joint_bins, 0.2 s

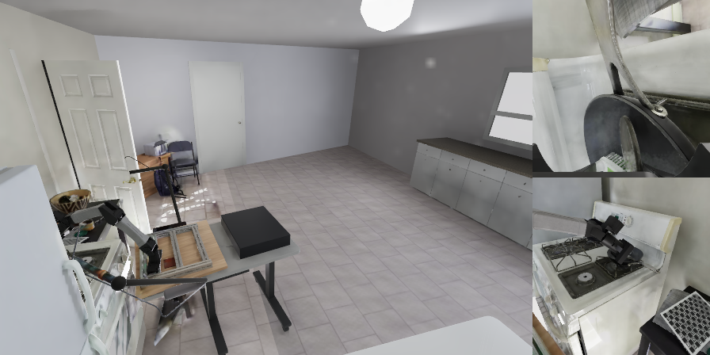R joints -12 126 110 -25 0 90, 607 -83 100, 74 -15 -66, -64 13 -75, 47. Camera -344 1457 1047, -23 -90 -38, -97 25 0

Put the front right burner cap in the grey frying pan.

128 126 127 128 128 128 155
